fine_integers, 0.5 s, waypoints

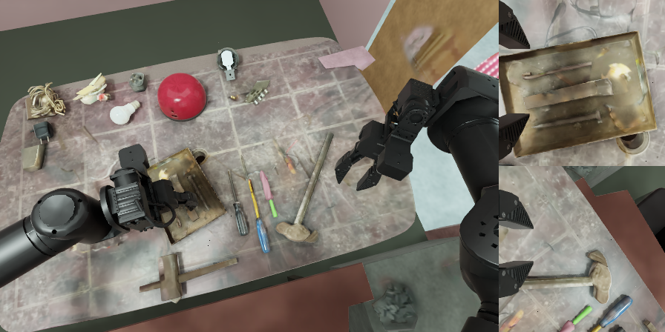R 405 -450 119, -26 20 -95, 60 80 0, 42. L 445 4 80, 0 0 -100, 10 -100 0, 81. Camera 275 -156 774, 33 -8 -94, -24 -97 0
40528,-44975,11899,-8970,-26766,-1527,4236,44492,389,8027,-31375,-1513,-35,8119

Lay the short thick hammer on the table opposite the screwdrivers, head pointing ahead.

40455,-44998,11882,-8981,-26766,-1636,4330,38377,2188,8001,-31339,2490,-95,10197
